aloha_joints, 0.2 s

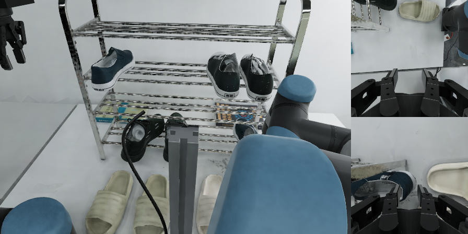R joints -199 -121 146 -133 -86 72, 340 -251 177, 31 -2 -95, -95 0 -31, 30. L joints -174 -111 90 -68 -90 -262, 293 464 472, -3 -1 -100, -100 2 3, 42. Camera -244 -20 693, 82 9 -57, 10 -99 0
[-3.030, -1.932, 1.570, -1.179, -1.578, -4.576, 0.49, -3.465, -2.111, 2.548, -2.321, -1.494, 1.264, 0.35]

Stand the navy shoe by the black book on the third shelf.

[-3.030, -1.932, 1.570, -1.179, -1.578, -4.576, 0.50, -3.456, -2.135, 2.561, -2.337, -1.458, 1.269, 0.35]
